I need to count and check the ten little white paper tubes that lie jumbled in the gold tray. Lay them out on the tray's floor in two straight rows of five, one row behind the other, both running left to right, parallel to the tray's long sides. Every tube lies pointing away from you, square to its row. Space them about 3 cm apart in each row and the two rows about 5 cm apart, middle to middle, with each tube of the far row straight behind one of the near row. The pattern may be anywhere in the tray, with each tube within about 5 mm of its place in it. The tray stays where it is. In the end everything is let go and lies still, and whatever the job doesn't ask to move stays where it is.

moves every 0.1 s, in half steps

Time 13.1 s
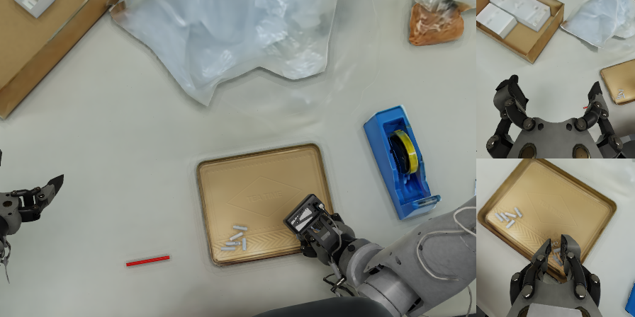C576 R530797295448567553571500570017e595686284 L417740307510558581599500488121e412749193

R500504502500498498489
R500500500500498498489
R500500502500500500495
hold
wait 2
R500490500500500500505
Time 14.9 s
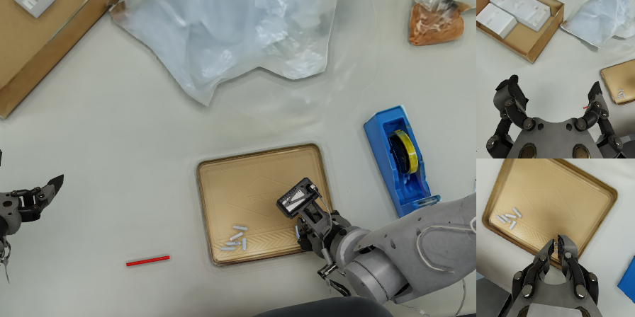C576 R531794295462583541578506562006e594674280 L417740307510558581599500488121e412749193

R495500524475514486500
R492500528475514486500
R492500528475514486500
R492498526475514486500
R494498526475514486500
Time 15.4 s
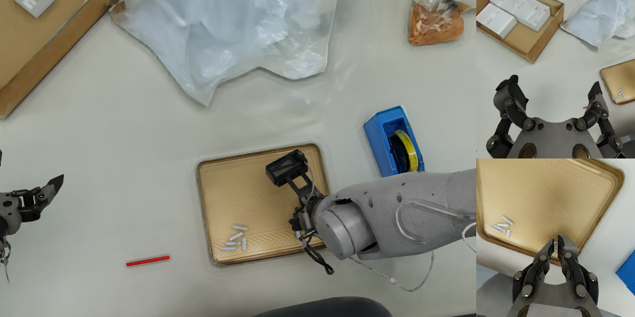C576 R531796299479596521587509549006e588670280 L417740307510558581599500488121e412749193

R494498526473514486500
R492498526473514484500
R493498524473514484500
R495500524473514486500
R497502524475516486500
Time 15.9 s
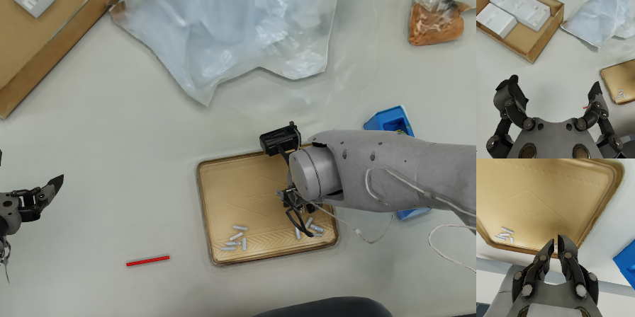C576 R531795303494600495594507534006e579673281 L417740307510558581599500488121e412749193

R495506522473516484500
R495512520473514484500
R497516522473514484500
R497520516473514484500
R497520514479512487500
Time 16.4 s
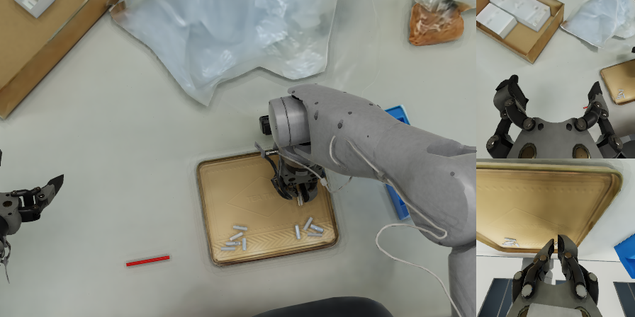C576 R530798307506595469598501520006e569684284 L417740307510558581599500488121e412749193

R498516508488508493500
R498514504
R500514500
R500514500
R500514500
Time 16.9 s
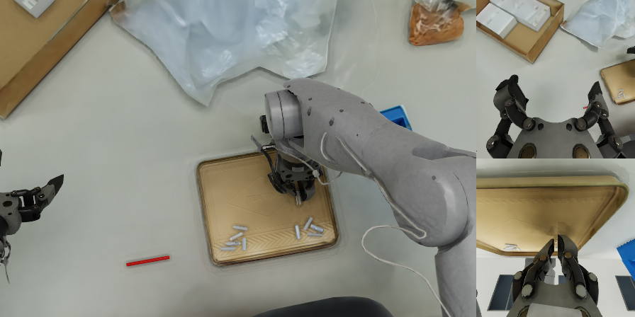C576 R530801308506594466598500518006e565689284 L417740307510558581599500488121e412749193

R500510500
R500508500e486502497
R500506502e486500497
R502502504502498498514
R502500504500500500511
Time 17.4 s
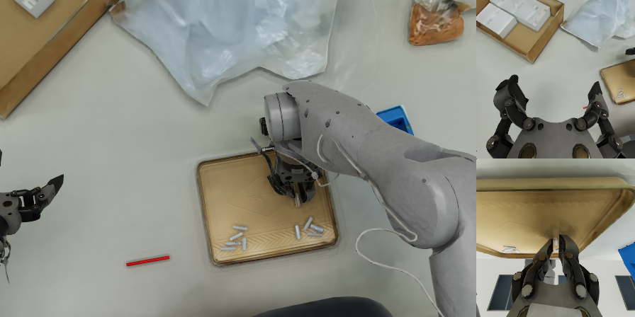C576 R530802307507594466598500518014e564690284 L417740307510558581599500488121e412749193

R500500504500500500506
hold
hold
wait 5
R503500488
R503502480
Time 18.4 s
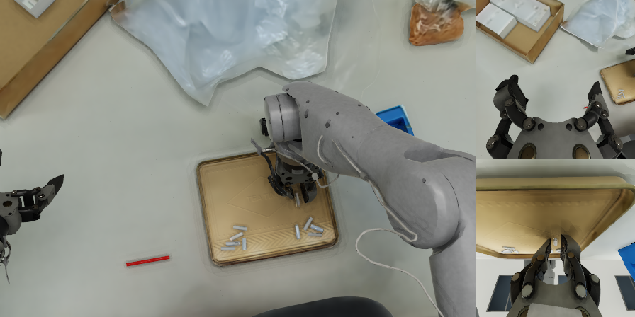C576 R530803307507594466598499518017e564690284 L417740307510558581599500488121e412749193

R501500480
R500500492
R500502498
R500502500500500500489
R498500500500500500489
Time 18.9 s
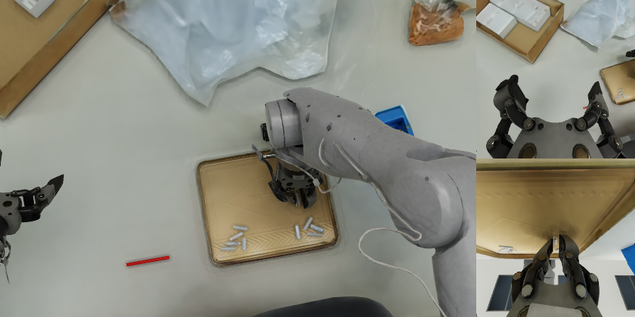C576 R531803304507594466598499518008e565689284 L417740307510558581599500488121e412749193

hold
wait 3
R500494500500500500506
R500490500
R500490504
R500496508
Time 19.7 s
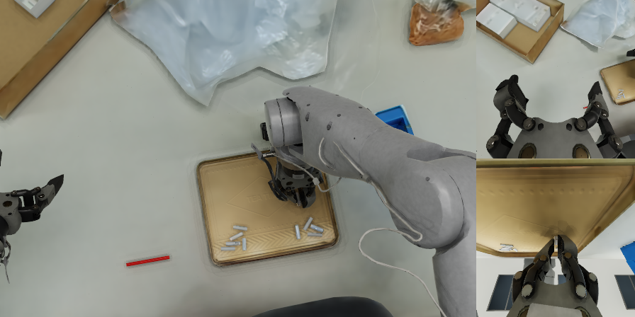C576 R531802305507594466598499518006e564688284 L417740307510558581599500488121e412749193

R500502508
R500506502e488500497
R500508498e488498497
R502506502
R502504502502500500514
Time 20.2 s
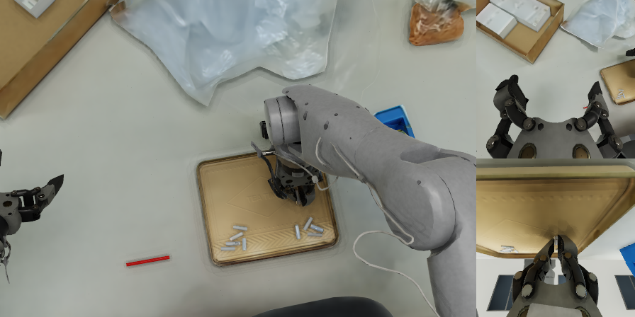C576 R530803306507594466598499518008e563688284 L417740307510558581599500488121e412749193

R500502500500500500511
R500500498500500500506
hold
hold
hold
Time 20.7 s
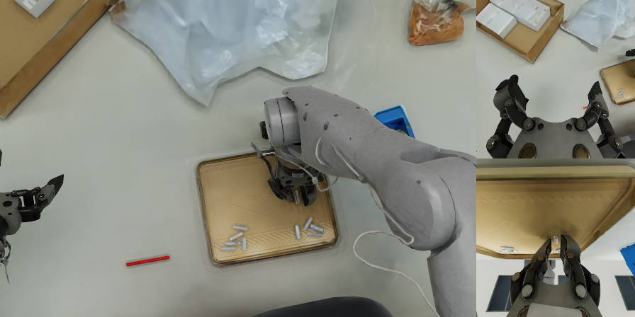C576 R530803305507594466598499518016e563687284 L417740307510558581599500488121e412749193

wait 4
R500484500
R500468500
R499458484512502503500
R498458464524502505500
R497470446524500505500
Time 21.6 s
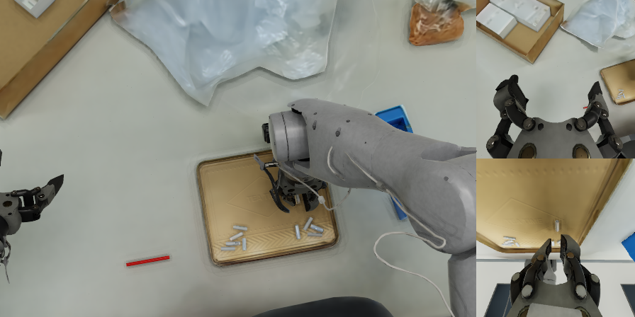C576 R530796302505597478599499516016e567676282 L417740307510558581599500488121e412749193

R499486446520502503500
R499494450516500503500
R498496460512500503500
R500496468512500503500
R499496476514500503500
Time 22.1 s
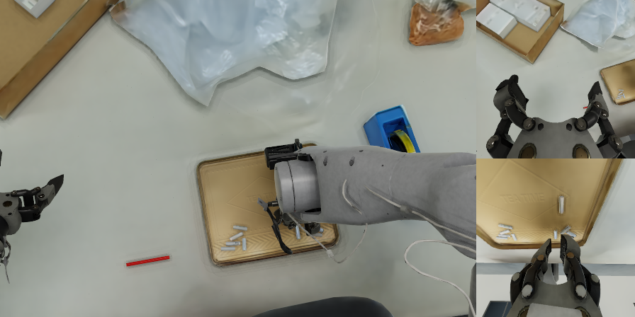C576 R530795292502600493599499515016e572668279 L417740307510558581599500488121e412749193

R499496478512500503500
R499496482510500503500
R499498488508500500500
R498504494
R498508498
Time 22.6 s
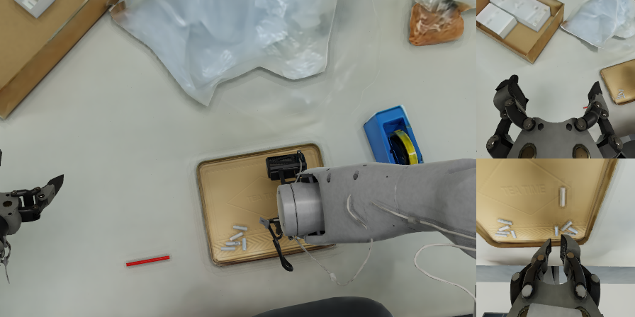C576 R530795289501600500599499515016e574666278 L417740307510558581599500488121e412749193

R500512498
R500512500
R500508500
R498504500
hold
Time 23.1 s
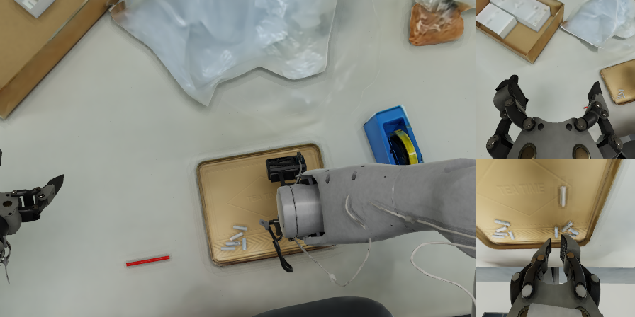C576 R530796289501600500599499515016e573667279 L417740307510558581599500488121e412749193

hold
R498520502
R498538502
R500534498
R500524498
R500514500
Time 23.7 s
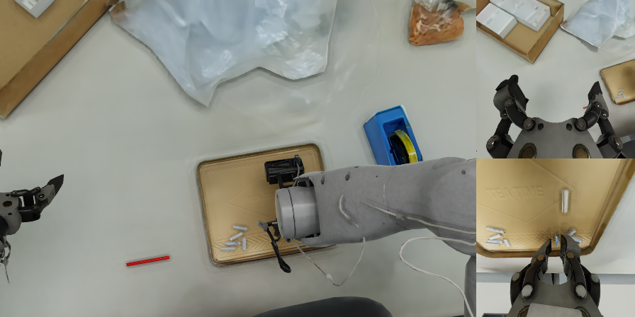C576 R530802289501600500599499515016e571672281 L417740307510558581599500488121e412749193

R500510500
R500504500500500500490
R500502500500500500490
R500502500500500500495
hold
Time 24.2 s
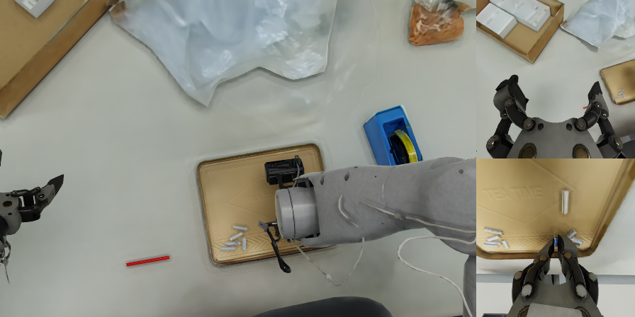C576 R530803289501600500599499515006e571672281 L417740307510558581599500488121e412749193

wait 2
R500492500500500500506
R500482500
R500466500
R498456500
R498470500
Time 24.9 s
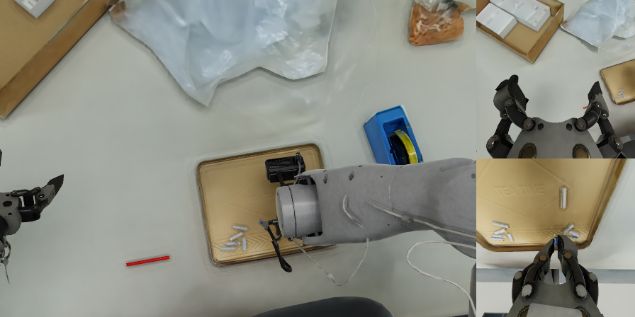C576 R530797289501600500599499515006e572668279 L417740307510558581599500488121e412749193

R500488500
hold
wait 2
R499496522
R497494544498498500500
R496496566
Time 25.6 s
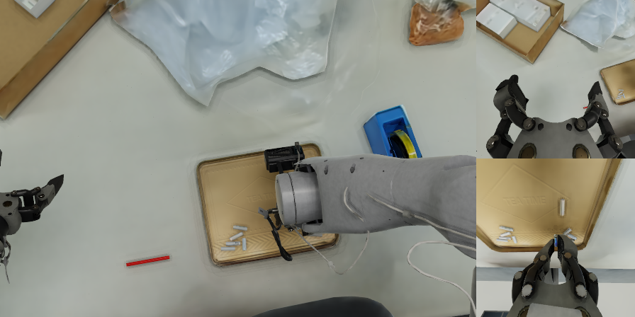C576 R529796295501600499599499516006e572668279 L417740307510558581599500488121e412749193

R496500572
R496502566
R496502566502498500500
R496504562
R496504558
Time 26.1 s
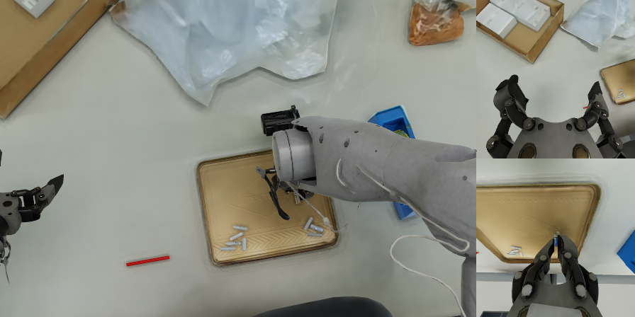C576 R529796311501600499599499517006e570672281 L417740307510558581599500488121e412749193

R498504538
R498512528
R497518522
R499518518
R499514514500498500500
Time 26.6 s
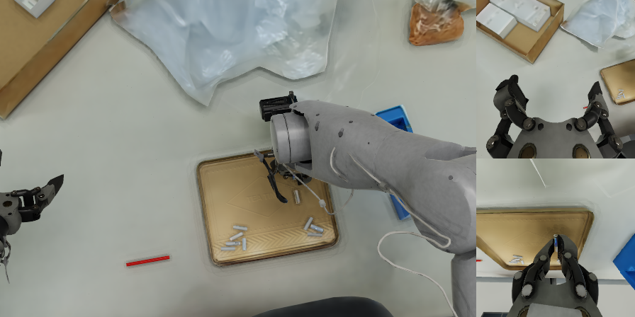C576 R528798318501600500599499517006e568677282 L417740307510558581599500488121e412749193

R499512512
R498512506
R498512502
R500514500
R500514500
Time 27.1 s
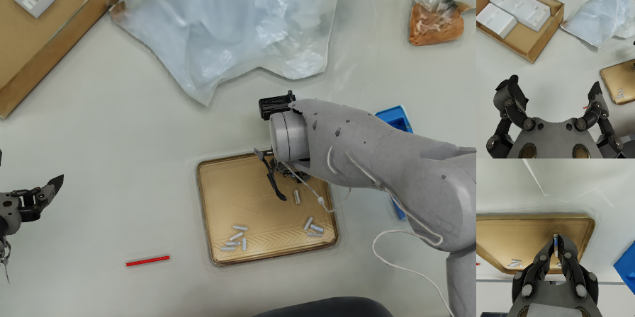C576 R528801319501600500599499517006e567679283 L417740307510558581599500488121e412749193

R500510500
R498506502
R500504502
R500504500500500500514
R500502500500500500507
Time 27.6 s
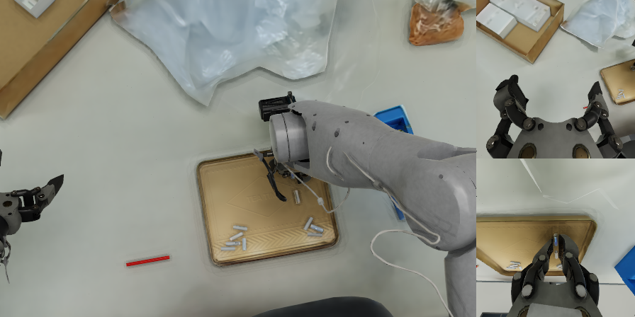C576 R528802319501600500599499517012e567680283 L417740307510558581599500488121e412749193

hold
hold
hold
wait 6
R500486500
R500470500
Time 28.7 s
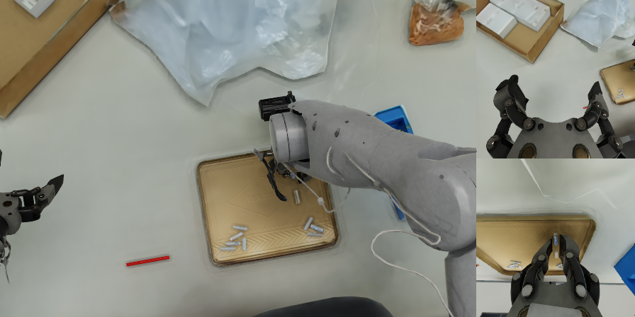C576 R528802319501600500598499517013e567680283 L417740307510558581599500488121e412749193

R500470494500514500500
R503478490500528500500
R505484480500532502500
R505484476500536502500
R508486472498536500500
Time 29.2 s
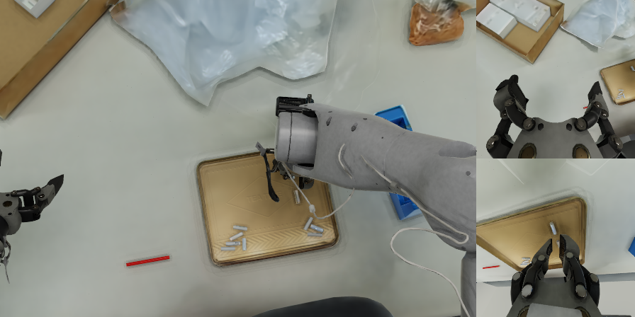C576 R529797316501600500600499493013e571676282 L417740307510558581599500488121e412749193

R506486472498536500500
R506490472500536502500
R506492472500536502500
R508494470498538500500e504482492
R508496472500536500500e496478492
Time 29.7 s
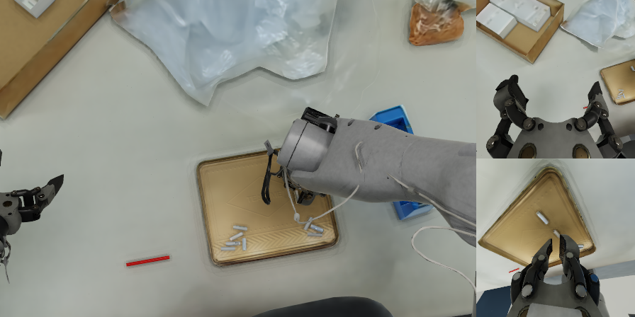C576 R531795309500600499590500456013e576673281 L417740307510558581599500488121e412749193

R511496477502534498500
R510498473500536500500
R508498472498536500500
R510498473498536500500
R510498475500536500500
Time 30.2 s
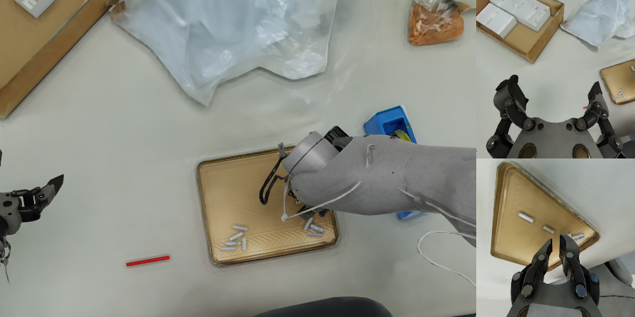C576 R533795302500600499569500428013e577670280 L417740307510558581599500488121e412749193

R510498473500536500500
R510498473500536500500
R510498473500536500500
R510498473498536500500e536508504
R508498472498536500500e562528510
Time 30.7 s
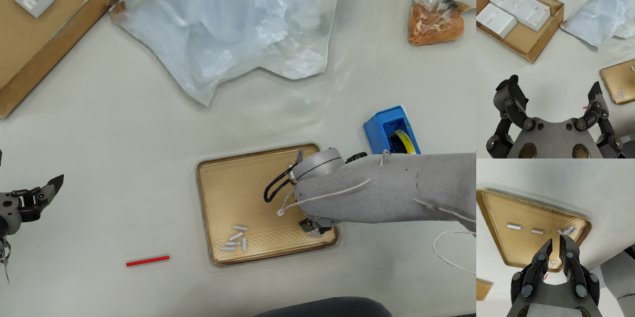C576 R536795297501600501541500409013e583670280 L417740307510558581599500488121e412749193

R504500470498538502500
R502500466498538504500
R500498464496538506500e600592504
R500498466496532506500e576578497
R499500476496524504500
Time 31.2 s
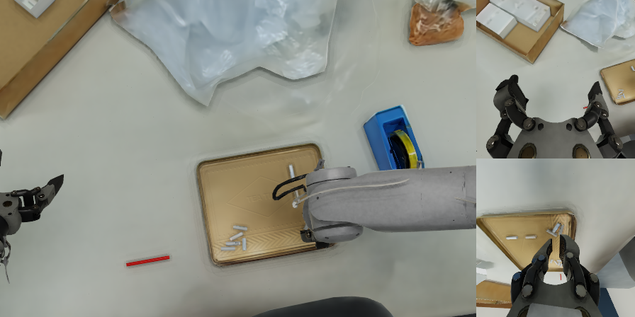C576 R538794290501600500510500401013e602687281 L417740307510558581599500488121e412749193

R499500482498524502500
R501498486500528502500
R499498486498516502500e528540494
R498504492e516530495
R496510496
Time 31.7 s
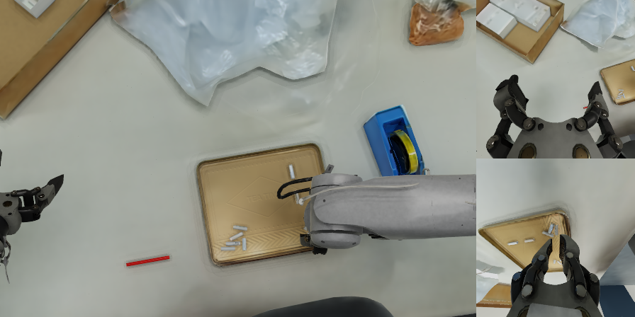C576 R538794288500600500496500400013e608695281 L417740307510558581599500488121e412749193

R498512498
R498510500
R498506500
hold
hold
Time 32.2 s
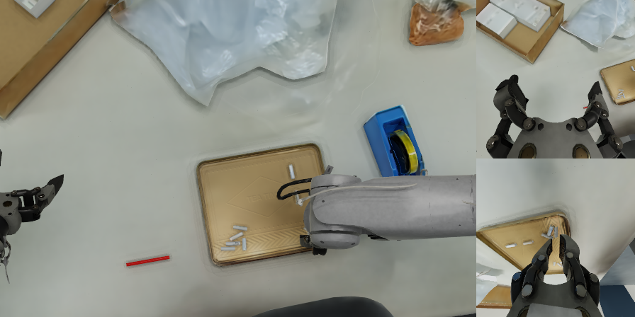C576 R538796288500600500496500400013e607696281 L417740307510558581599500488121e412749193

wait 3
R500516500
R500534500500502502500
R502534496
R502524496
R500512498
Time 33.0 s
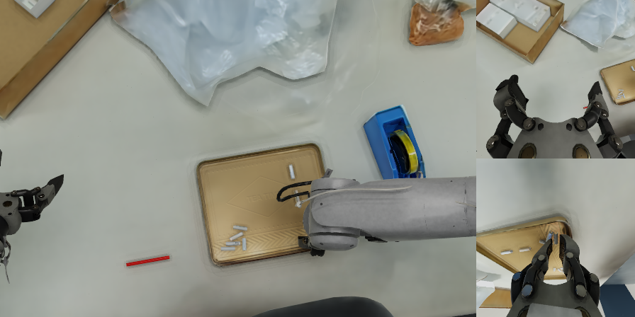C576 R538802288499600500495500400013e606699281 L417740307510558581599500488121e412749193

R500508500
R500504500500500500493
R500502500500500500493
hold
hold
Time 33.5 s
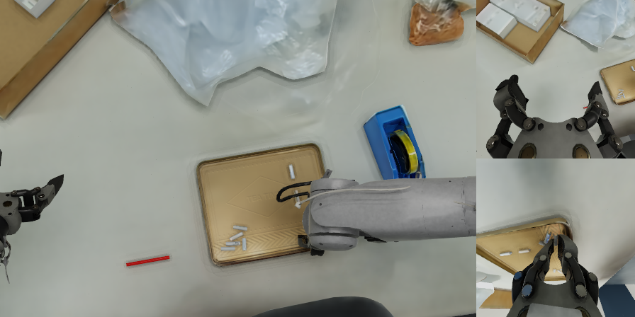C576 R538803288499600500495500400007e606699281 L417740307510558581599500488121e412749193

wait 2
R500490500500500500505
R500482500
R500466500500486500500
R500456500500472500500
R500470504502482500500
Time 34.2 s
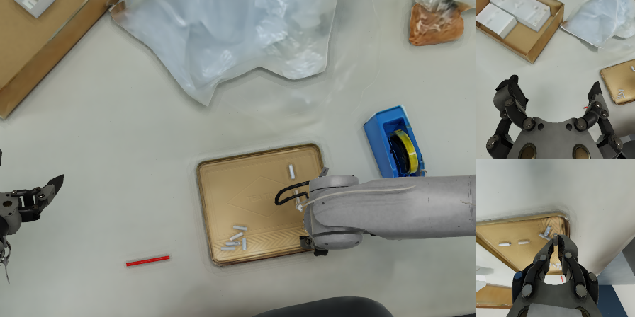C576 R538797288499600499506499400007e607696281 L417740307510558581599500488121e412749193

R500488504
hold
hold
R498496506500486500500
R493498512500472500500
R489498523500466500500
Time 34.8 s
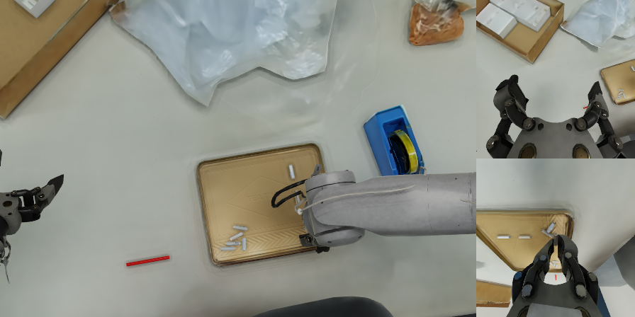C576 R537796289499600499521499402007e606694281 L417740307510558581599500488121e412749193

R486498527500464500500
R484498529502464500500
R484498527502462500500e467476508
R484496527500462500500e465472508
R486496531502464498500
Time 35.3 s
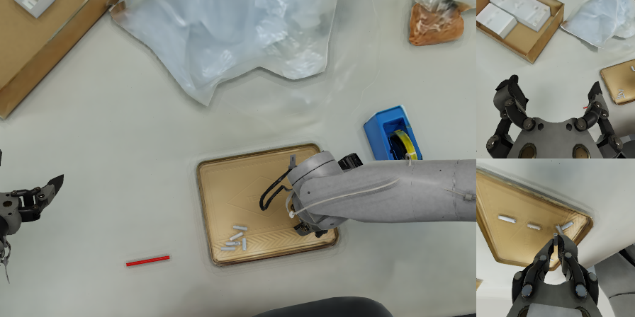C576 R533796295499600498551499414007e600691283 L417740307510558581599500488121e412749193

R484498531502464498500
R484500527500462500500
R482500525500464500500e466480506
R484500525500464500500e460474506
R488498531502462498500
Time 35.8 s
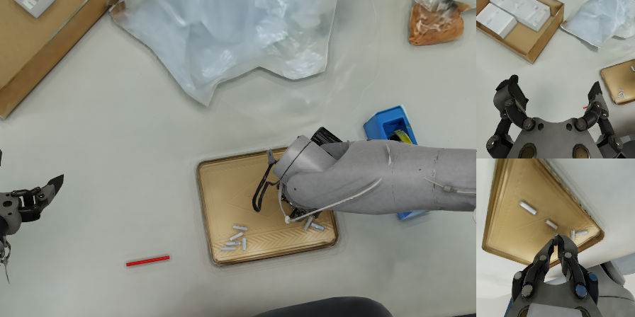C576 R529796303500600499580499440007e592688284 L417740307510558581599500488121e412749193

R486500529502464500500
R482500525500464500500e470490504
R483502521498464500500e460480502
R486500529502462498500
R486502529502464498500
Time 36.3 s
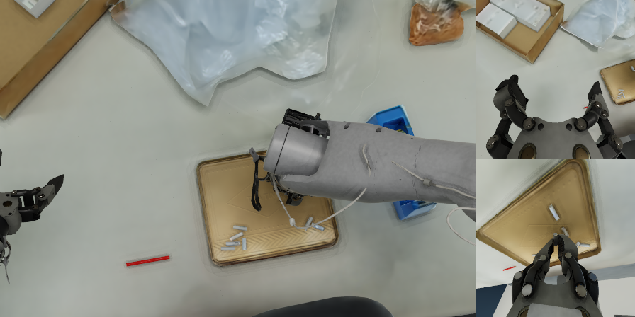C576 R525796309500600500596500472007e585686285 L417740307510558581599500488121e412749193

R486506525500464500500e448478499
R485510523498462500500e436470496
R492508534502462496500
R488510529502466498500
R493508518502480498500
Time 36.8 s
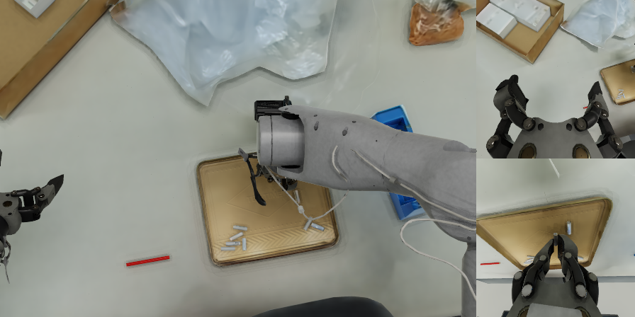C576 R522798315500600499600500504007e574683285 L417740307510558581599500488121e412749193

R495510510502480498500e464494494
R494514508500474500500e464494494
R499508510500480498500
R500506506500494498500
R500510502
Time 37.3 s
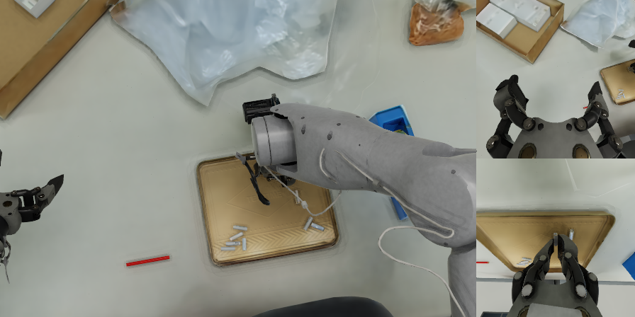C576 R521800317501600500598500517007e568683284 L417740307510558581599500488121e412749193

R500514498
R500514500
R500510500
R500506500
R500506500
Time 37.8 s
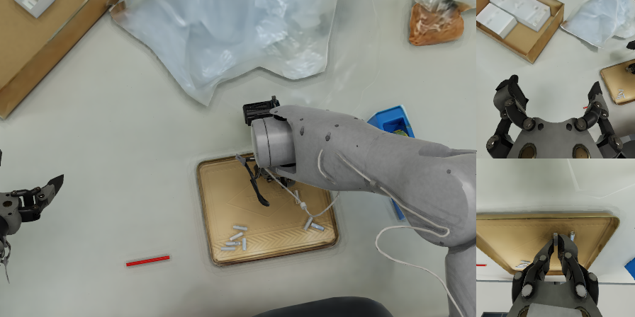C576 R521802317501600499599499517007e568685284 L417740307510558581599500488121e412749193

R498504500500500500514
R498502500500500500510
R500502500500500500506
hold
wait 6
R500484500
